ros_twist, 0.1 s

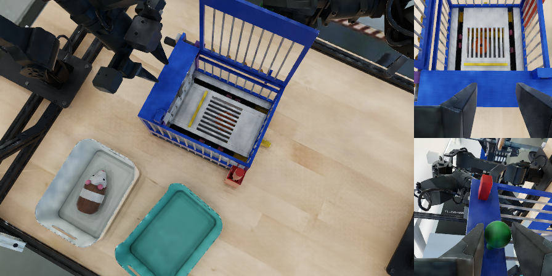R 196 49 305, -50 86 -8, 18 1 -98, 22. L 60 187 213, 2 -55 -84, -100 -3 -1, 34. Camera -119 -3 732, 20 10 -97, 45 -89 0

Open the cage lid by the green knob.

right_twist: {linear: {x: 0.094, y: 0.009, z: -0.026}, angular: {x: 0.01, y: 0.51, z: -0.20}}
right_gripper: {position: 0.016}
left_twist: {linear: {x: 0.000, y: 0.000, z: 0.000}, angular: {x: 0.00, y: 0.00, z: 0.00}}
left_gripper: {position: 0.034}
